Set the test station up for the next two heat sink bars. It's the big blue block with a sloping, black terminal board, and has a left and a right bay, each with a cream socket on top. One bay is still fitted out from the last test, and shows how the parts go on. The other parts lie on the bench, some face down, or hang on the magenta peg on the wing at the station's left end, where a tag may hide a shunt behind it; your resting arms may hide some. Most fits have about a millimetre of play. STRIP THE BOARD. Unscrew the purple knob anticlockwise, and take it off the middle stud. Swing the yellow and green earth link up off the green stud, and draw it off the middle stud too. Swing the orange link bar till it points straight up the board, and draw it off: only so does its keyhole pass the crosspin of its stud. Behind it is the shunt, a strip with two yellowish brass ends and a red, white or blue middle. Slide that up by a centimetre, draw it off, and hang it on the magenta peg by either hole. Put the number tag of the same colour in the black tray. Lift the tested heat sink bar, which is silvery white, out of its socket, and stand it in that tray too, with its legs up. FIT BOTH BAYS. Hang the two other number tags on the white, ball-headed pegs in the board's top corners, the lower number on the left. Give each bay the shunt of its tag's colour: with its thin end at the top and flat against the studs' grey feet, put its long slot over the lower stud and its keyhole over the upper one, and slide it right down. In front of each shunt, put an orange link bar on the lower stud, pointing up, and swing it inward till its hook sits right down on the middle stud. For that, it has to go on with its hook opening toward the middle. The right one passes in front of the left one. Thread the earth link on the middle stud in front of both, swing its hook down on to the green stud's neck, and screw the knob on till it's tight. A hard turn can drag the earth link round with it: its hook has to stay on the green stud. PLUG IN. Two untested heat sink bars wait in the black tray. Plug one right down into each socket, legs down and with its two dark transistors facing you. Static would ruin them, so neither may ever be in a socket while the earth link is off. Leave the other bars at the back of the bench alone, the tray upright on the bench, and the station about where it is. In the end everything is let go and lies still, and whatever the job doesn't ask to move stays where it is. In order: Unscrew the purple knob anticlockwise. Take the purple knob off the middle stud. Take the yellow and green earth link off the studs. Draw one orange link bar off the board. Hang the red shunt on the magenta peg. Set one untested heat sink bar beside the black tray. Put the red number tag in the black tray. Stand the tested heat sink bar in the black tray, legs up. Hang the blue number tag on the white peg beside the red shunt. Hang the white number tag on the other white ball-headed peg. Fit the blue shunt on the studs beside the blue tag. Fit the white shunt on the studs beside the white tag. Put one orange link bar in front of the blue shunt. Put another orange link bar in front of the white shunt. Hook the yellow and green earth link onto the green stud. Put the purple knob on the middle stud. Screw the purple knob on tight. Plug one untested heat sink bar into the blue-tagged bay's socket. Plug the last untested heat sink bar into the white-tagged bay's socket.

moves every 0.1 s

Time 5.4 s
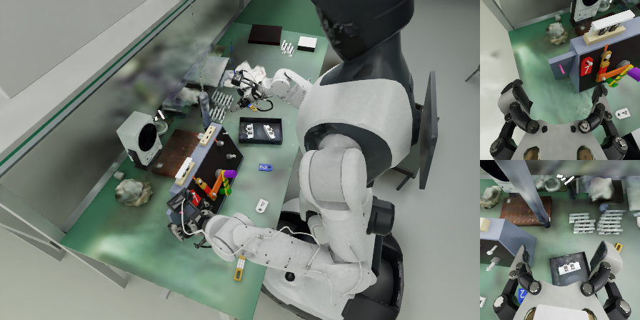C552 R489702488420557518525503597121e609697456 L454697347437557553564500577120e569685304

L507503509496505504460
L514506518492511507460
L519508524492514508460
L518508524492513509464
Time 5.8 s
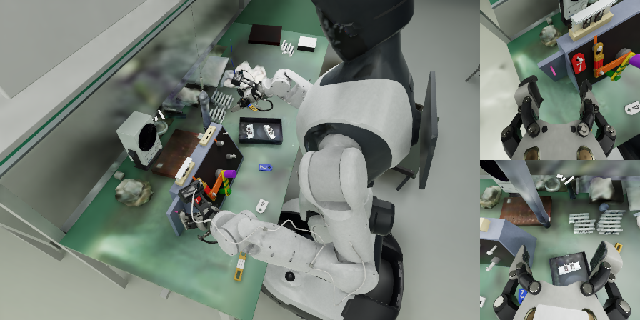C552 R489702488420557518525503597121e609697456 L459700353439556556574516566070e572683303

L519509524492513508476
L519508524492513508490e509487482
L519508523492513509500e506484475
L520510523491514509500
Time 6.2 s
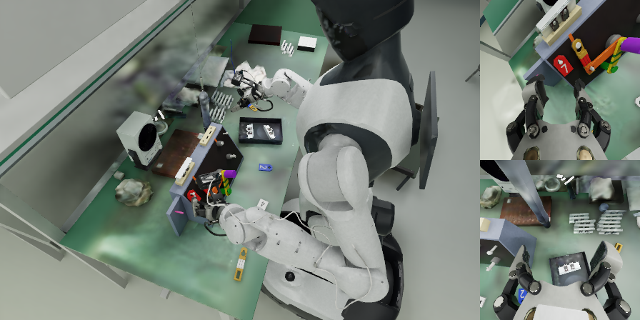C552 R489702488420557518525503597121e609697456 L466703362441555560581534548053e576679297

L520510523492513508500
L520508524492513509500
L520508524492513509500e494485476
L519508524493513509500e490486476
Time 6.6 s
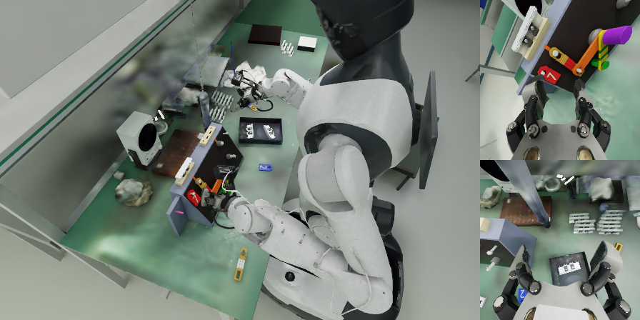C552 R489702488420557518525503597121e609697456 L472706371444554563581551528053e575674291

L520509523493514510500
L520509523493513510500
L520510523492513510500
L520509523493513510500
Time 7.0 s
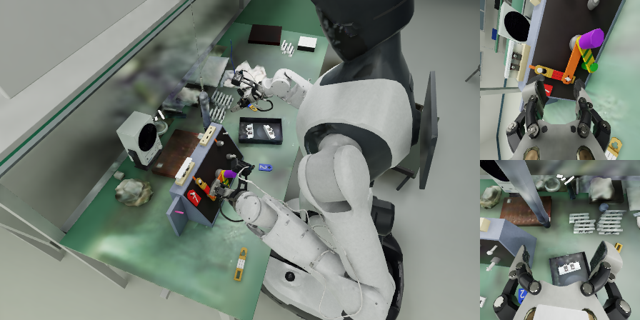C552 R489702488420557518525503597121e609697456 L480709380448553567575566507053e571671284

L518509523493513510500
L518509523493512510500
L518508524494512511500
L519508524494513511500
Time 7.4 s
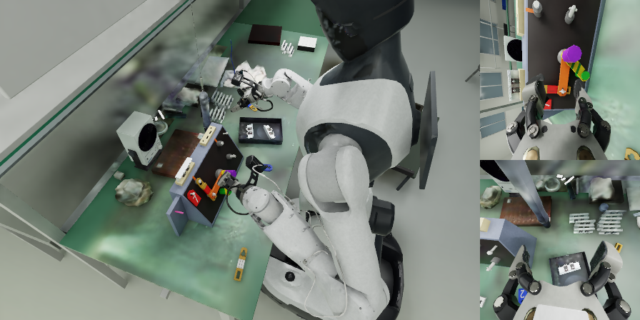C552 R489702488420557518525503597121e609697456 L486712389451551570563577487053e565670282

L512505514496508506500
L510504512497506505500
L510504514496507507500
L511505514497508507500
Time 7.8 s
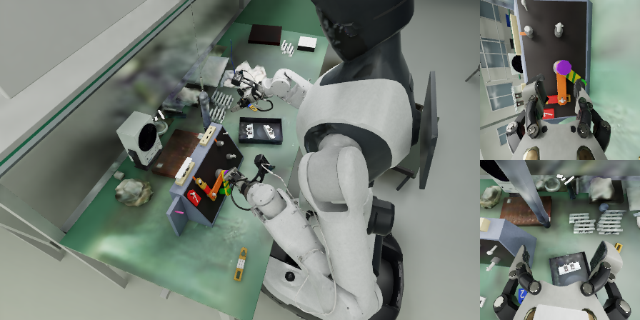C552 R489702488420557518525503597121e609697456 L491714395454551573553582477053e561671281

L506503508498505504500
L505503506498504503500
L505502507498504504500
L506503507498503503500
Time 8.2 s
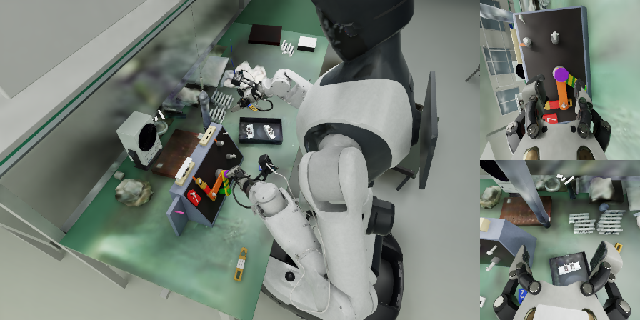C552 R489702488420557518525503597121e609697456 L493715398455550574547584471053e558672281

L505502506499503503500
L504502505499503503500
L503502505499503502500
L504502505499503502500
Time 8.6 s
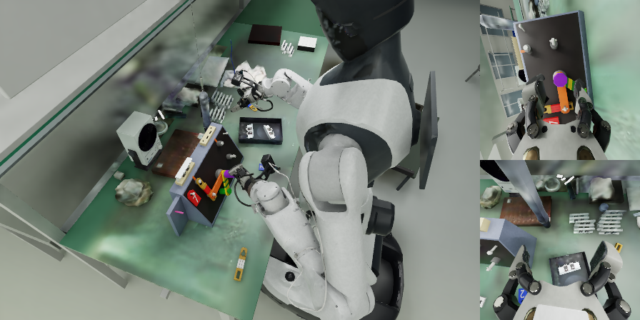C552 R489702488420557518525503597121e609697456 L495716400456550575542585468053e557672282

L503502505498502503500
L502501503
hold
hold
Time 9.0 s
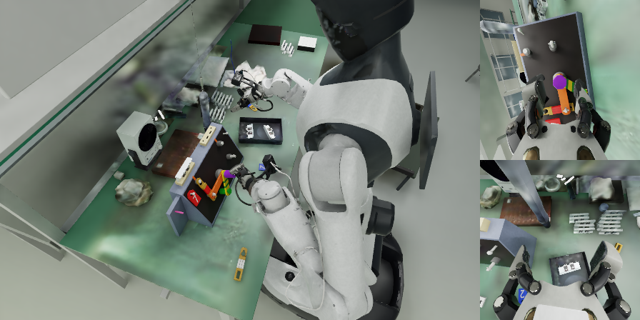C552 R489702488420557518525503597121e609697456 L495716401456550575540585466053e556673282

hold
L495502503
L490504506499501501500
L492503505
L493503503
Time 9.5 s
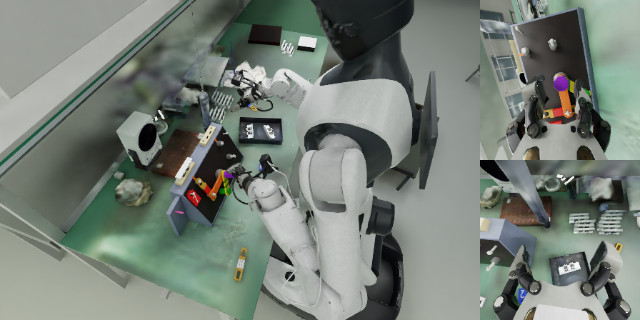C552 R489702488420557518525503597121e609697456 L492717402456550574539585465053e554675284

L493504503
L493504503
L496502502
L497503502
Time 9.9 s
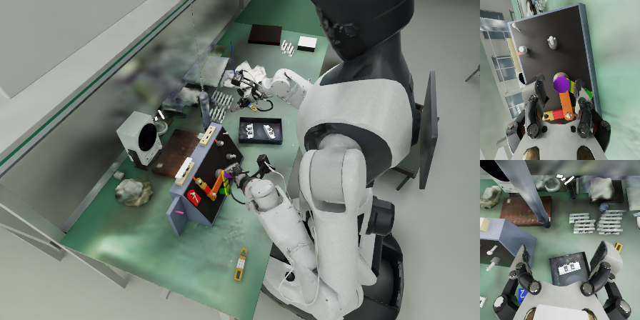C552 R489702488420557518525503597121e609697456 L490718403456550574539585465053e553676285

L496503502
L495503502
L495503502
L496503502
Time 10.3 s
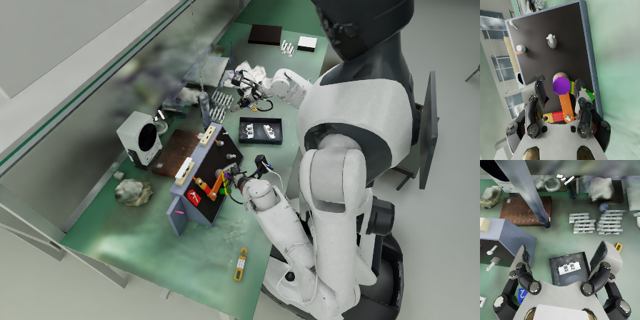C552 R489702488420557518525503597121e609697456 L488720404456550574539585465053e552677286

L498502501500500500460
L500501501500500500460
L500500500500500500461
L500500501500500500469
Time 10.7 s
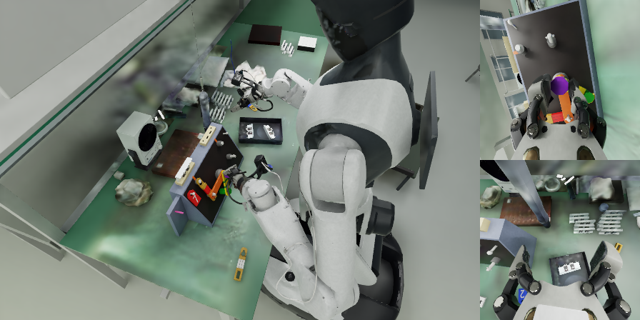C552 R489702488420557518525503597121e609697456 L488720404456550574539585465032e552677287

L500500501500500500469
L500500501500500500469
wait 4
L500499501507496497490
L500499501513492495490
L500499500515491494490
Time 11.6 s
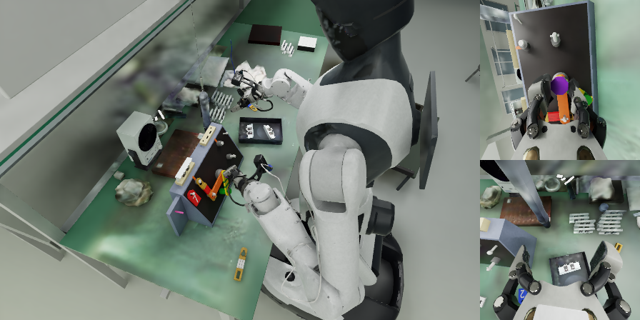C552 R489702488420557518525503597121e609697456 L488720404453544576544587477032e556678287

L500499500515491494490
L500499500516491494490
L500500500516491495490
L500500500515491495490
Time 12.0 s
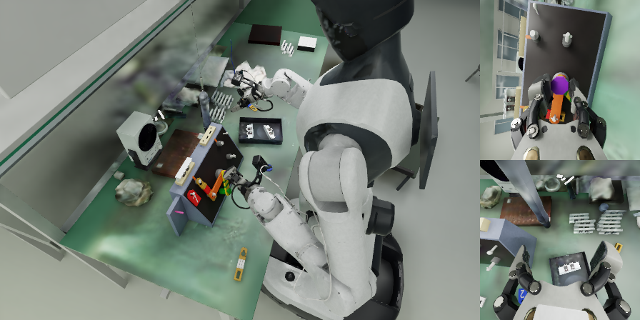C552 R489702488420557518525503597121e609697456 L488720404446532578551586500032e563678289

L500499500515491494490
L500499500515491494490
L500499500514491494490
L500499500515491494490
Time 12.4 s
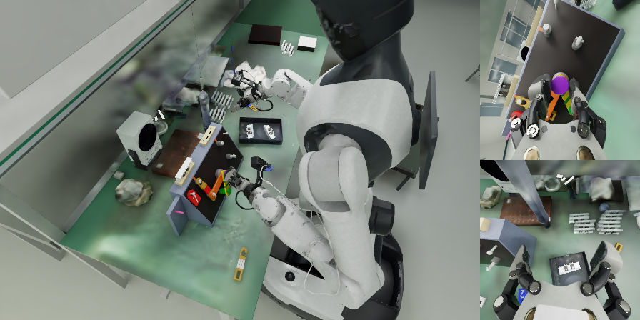C552 R489702488420557518525503597121e609697456 L487719404437519576557577528032e570679295

L500499501515491495490
L500499501515491495490
L500499500515491495490
L500499500515491495490
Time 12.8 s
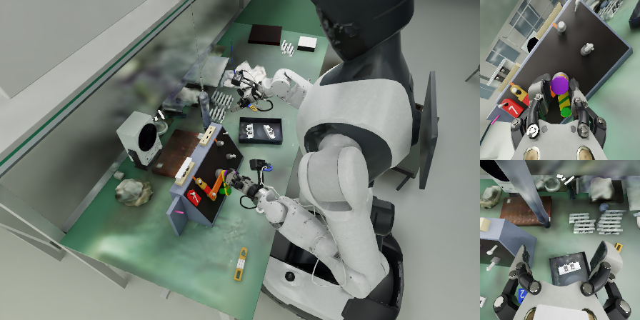C552 R489702488420557518525503597121e609697456 L487719403429508570557564551032e576681301

L500499500515491495490
L500499501508495497531
L500500501502499499531
L500499500501500500526
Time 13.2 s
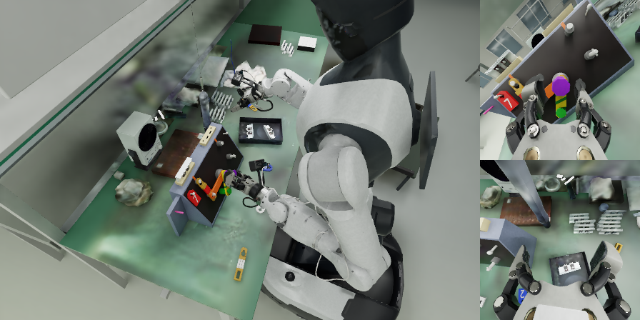C552 R489702488420557518525503597121e609697456 L487719404425504566556556561058e578681304

L500499500501500500507
hold
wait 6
L500500500493504502500
L500501500486507505500
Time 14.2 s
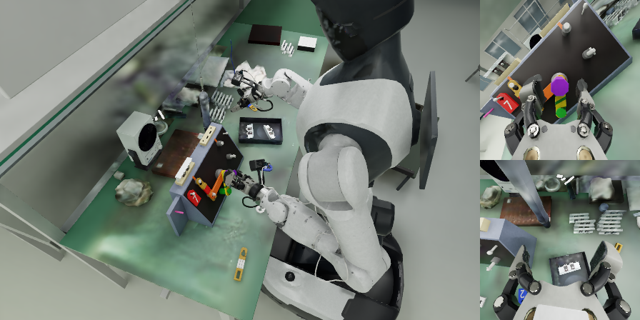C552 R489702488420557518525503597121e609697456 L488719404427507568557561555062e577681303

L499499499484509506500
L500498500484510506500
L499497500484510507500
L499498500485510506500
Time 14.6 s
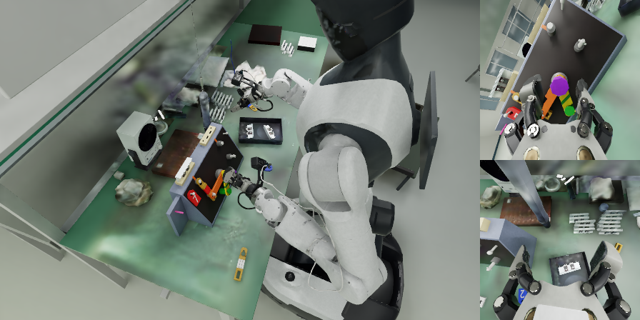C552 R489702488420557518525503597121e609697456 L488720404436518575558576531062e572680296

L499498500485510506500
L499498500484510507500
L499498500484509507500
L500497500485509506500
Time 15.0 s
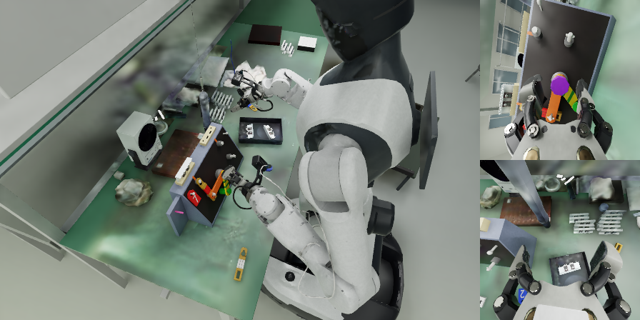C552 R489702488420557518525503597121e609697456 L488720404445531577553584504062e565678291

L501498501485510506500
L500498500485510507500
L500498500485510506500
L500498501484510506500
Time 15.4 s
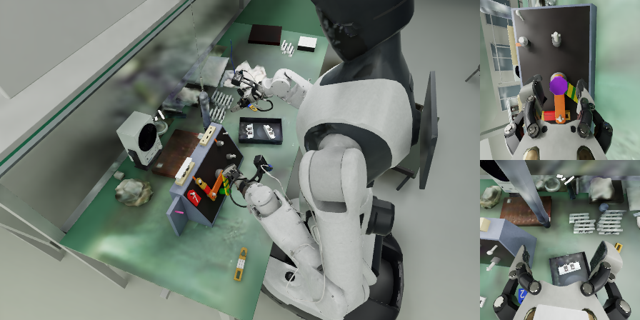C552 R489702488420557518525503597121e609697456 L488721404453545576545586477062e557678288

L499497501484510507500
L499496501485510507500
L499497501485510506500
L499498501485510506500
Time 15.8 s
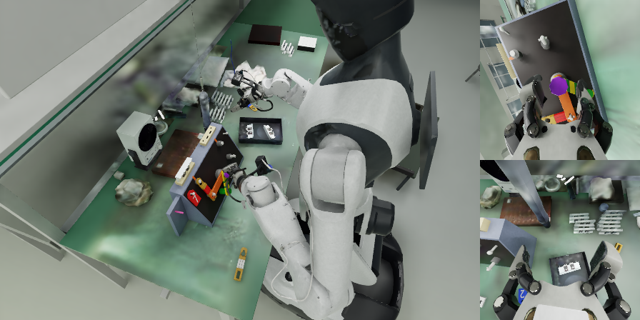C552 R489702488420557518525503597121e609697456 L488721403459559570533581452062e547678287

L499497501485510507500
L500497501485510507500e464496501
L500497501485510507500e460495503
L499498500484511507500
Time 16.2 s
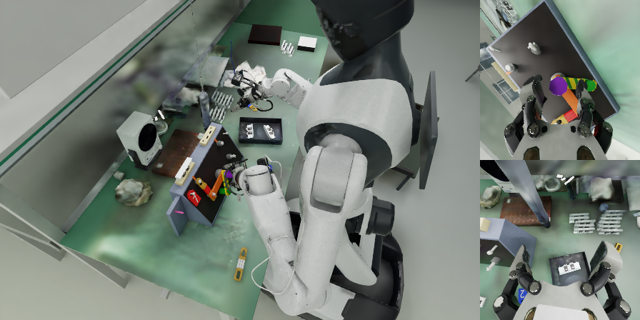C552 R489702488420557518525503597121e609697456 L489721403463571561518569430062e535677288

L499497501491506504460
L498497502498502502460
L500499500500500500460
L500499500500500500469
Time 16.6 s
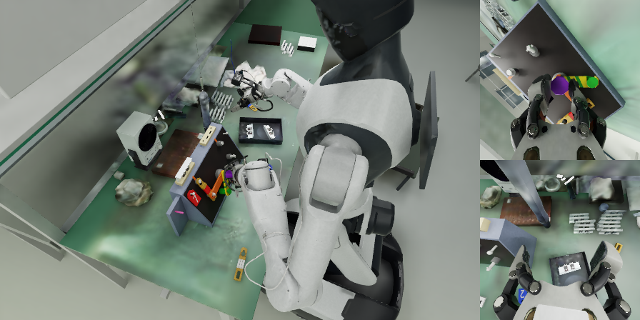C552 R489702488420557518525503597121e609697456 L488721403464573558514566427032e531677290

L500500500500500500469
L500500500500500501469
hold
hold
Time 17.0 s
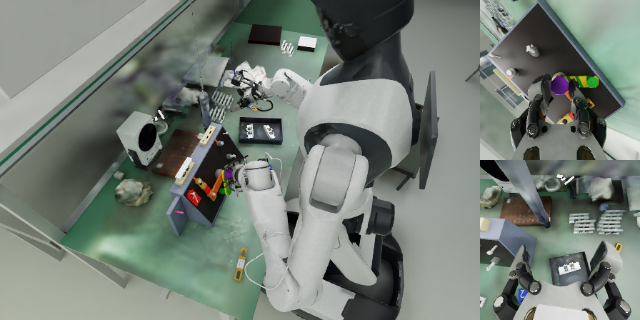C552 R489702488420557518525503597121e609697456 L488721403463572558514566427032e532677289

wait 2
L500499500507496497490
L500499500513492495490
L500500500516490494490
L500500500516490494490e518495490
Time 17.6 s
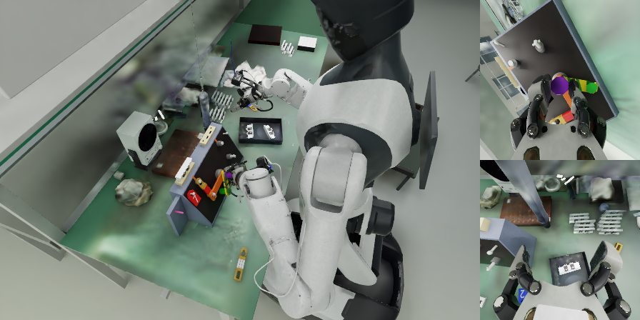C552 R489702488420557518525503597121e609697456 L488720403461564567526577442032e538676286

L500499500516490494490e516496492
L501499500516491495490
L500499500516490494490
L500499500516490494490
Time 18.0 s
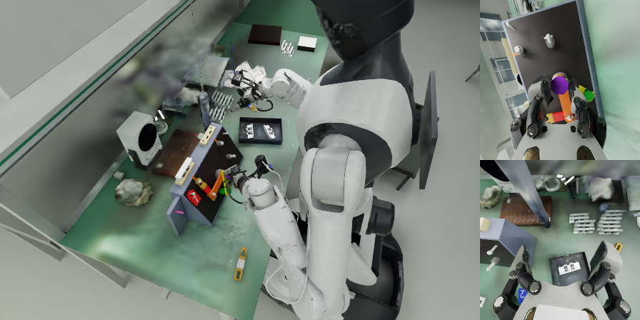C552 R489702488420557518525503597121e609697456 L488720404456551574539585465032e546675284

L500499500516490494490
L501499500516491494490
L500499500516491494490
L500499501516490494490
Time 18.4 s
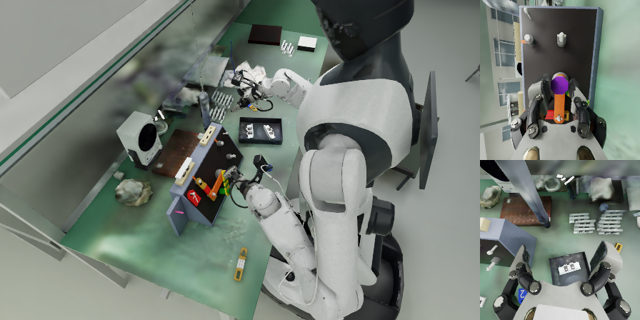C552 R489702488420557518525503597121e609697456 L488720404449537578550586492032e554676285

L501499501515490494490
L501499500516491494490
L500499500516491494490
L500499501516490495490
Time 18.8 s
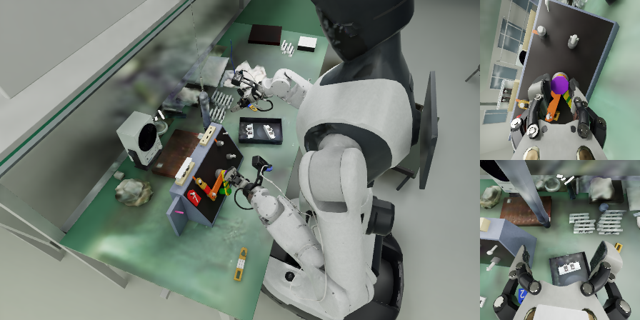C552 R489702488420557518525503597121e609697456 L488719403441523577556581519032e561678289

L500499501516490495490
L500499501516491494490
L500498501516491494490
L500498500516490494490
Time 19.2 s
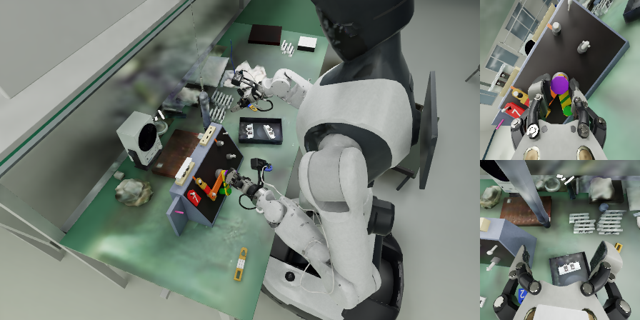C552 R489702488420557518525503597121e609697456 L488719403433513573558570541032e567680294

L500498500516490494490
L500498501516490495490
L500499501509495497531
L500499501502499499531
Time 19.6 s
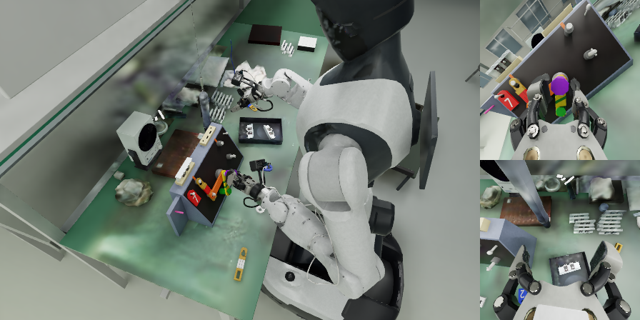C552 R489702488420557518525503597121e609697456 L488719403425504566556556561045e573682300

L500498500500500500526
L500499500500500500507
hold
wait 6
L500501500493504503500
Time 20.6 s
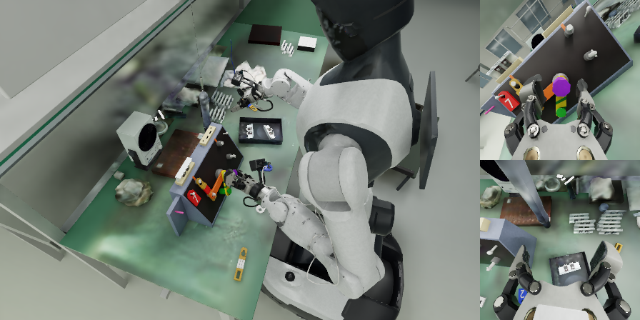C552 R489702488420557518525503597121e609697456 L488718404426505567557558559062e572681299

L500501500487508505500
L499499499485509506500
L499497500485509507500
L499497500485510507500
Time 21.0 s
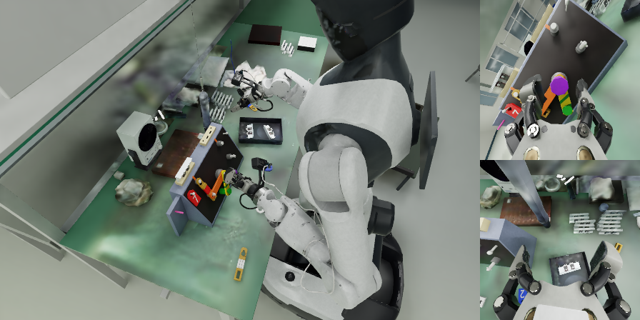C552 R489702488420557518525503597121e609697456 L489719404434515574558573536062e567679293

L499498500485510506500
L498498500485509506500
L498497500485509506500
L499497501485510506500
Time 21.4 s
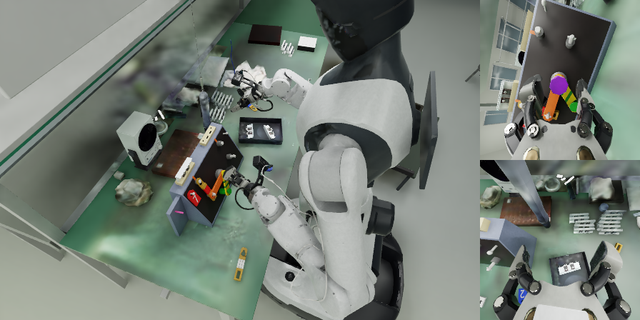C552 R489702488420557518525503597121e609697456 L489720403443529577555583510062e560677287

L499497501485510507500
L498497501485510507500
L499497501485510506500
L499497501486509506500
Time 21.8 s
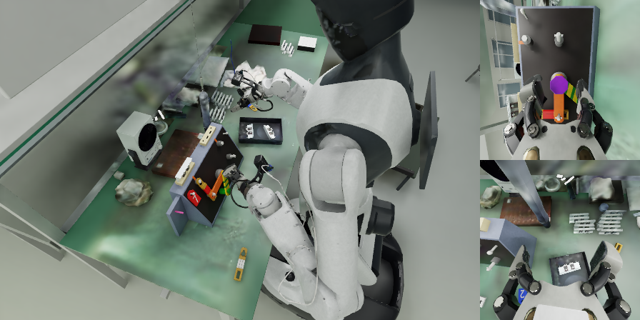C552 R489702488420557518525503597121e609697456 L489720403451542577547586482062e552675284

L500497502486509506500
L500498502485510506500
L499497501485510507500
L499497501485510507500
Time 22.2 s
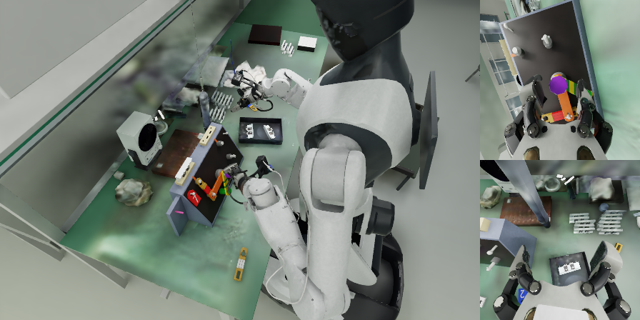C552 R489702488420557518525503597121e609697456 L489721403458556572536583457062e544675284

L499497502485510506500
L499497502485510506500
L499497502486510506500
L499497502486510506500
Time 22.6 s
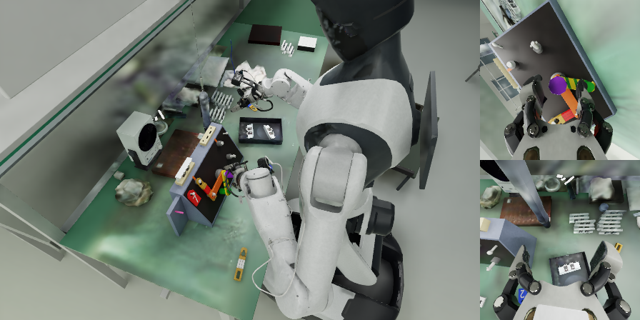C552 R489702488420557518525503597121e609697456 L489721402462568563522572434062e535675286

L499497502485510506500
L499497503492506504460e477498506
L499496504499502502460e488497501
L500500501500501501460
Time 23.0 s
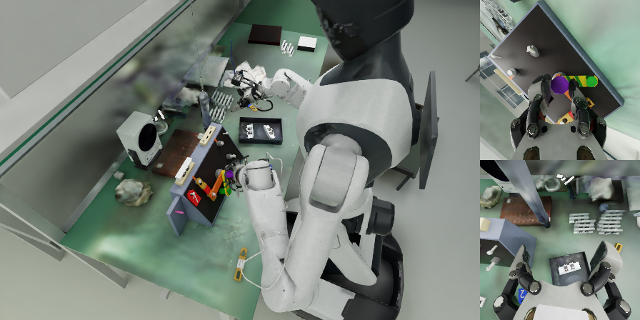C552 R489702488420557518525503597121e609697456 L489720403463573558514566426032e528675289

L500500501500500500469
L500500501500500500469
L500500501500500500469
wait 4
L500499501507496497490
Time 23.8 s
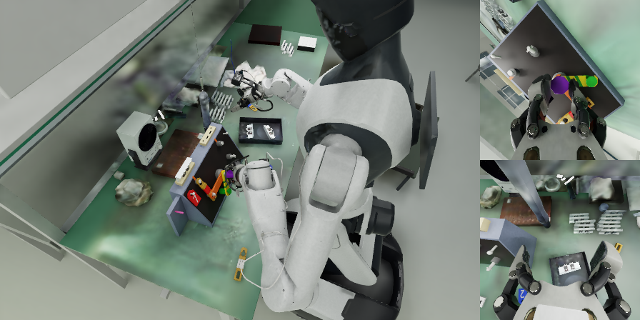C552 R489702488420557518525503597121e609697456 L489720403463572559515567427032e529675288

L500499501513492495490
L500499500516491495490
L500499500516491494490e516495489
L500499500516491494490e515496491
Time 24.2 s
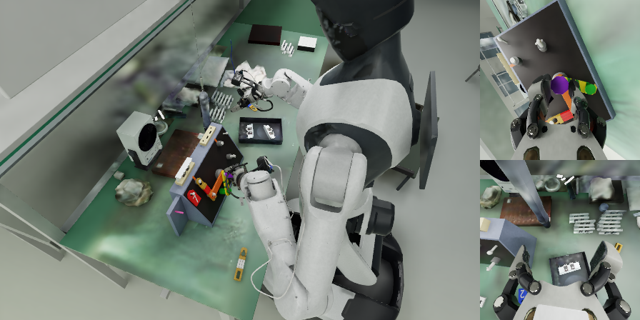C552 R489702488420557518525503597121e609697456 L489720403460561569528579446032e536674284

L500499500515491495490
L500500500515490494490
L500499500515490494490
L500499500515491494490
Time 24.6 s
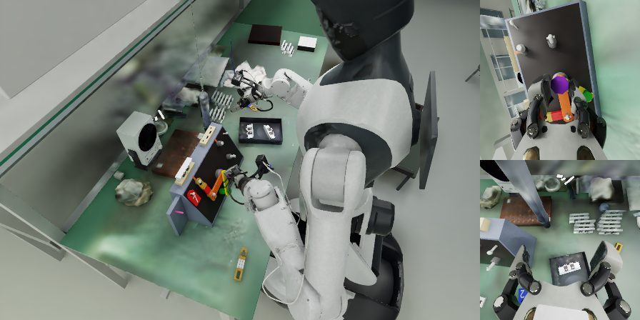C552 R489702488420557518525503597121e609697456 L489719403455549575541586469032e543673282

L500499500516491494490
L500499500516490495490
L500499500515490495490
L500499500509495496490
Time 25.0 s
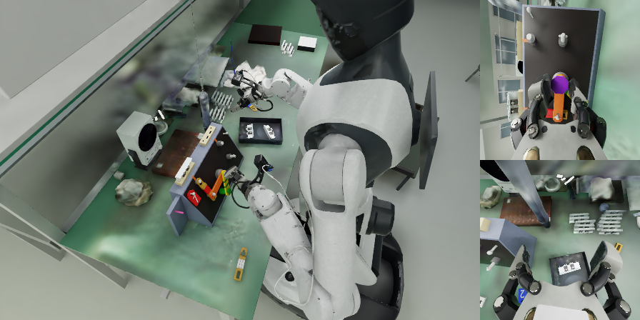C552 R489702488420557518525503597121e609697456 L489719403448536578550586493032e550674283

L500500500503499499490
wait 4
L501499501
L501499500
L502498500
L502498500
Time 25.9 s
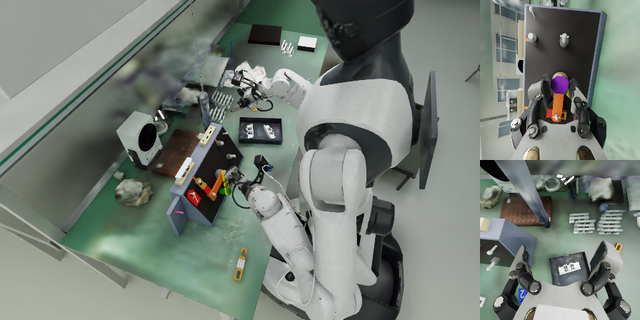C552 R489702488420557518525503597121e609697456 L489719403448535578550586495032e551674283

L502498500
L503498499
L504497499
L504497499
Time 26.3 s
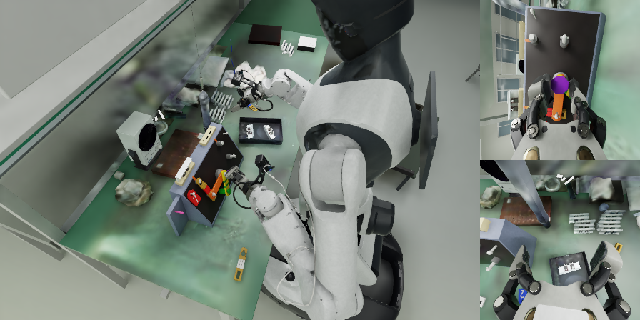C552 R489702488420557518525503597121e609697456 L490718403448535578550586495032e552674283

L504497499
L505496498
L504497499
L504497499
